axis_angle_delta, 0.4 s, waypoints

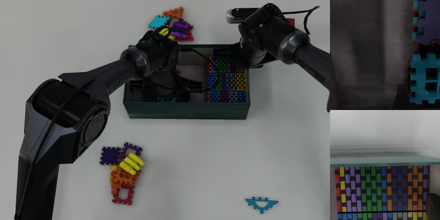R 448 -91 77, 24 -1 -97, -1 -100 0, 2. L 373 99 32, -1 1 -100, -2 -100 -1, 57. Camera -12 24 856, 40 9 -91, 3 -100 -8

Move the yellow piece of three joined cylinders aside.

right position: 0.0 0.0 0.0; gripper: 0.0
left position: -0.8 0.4 7.6; rotation: 0.31 -0.21 -0.93 1.6; gripper: 5.7
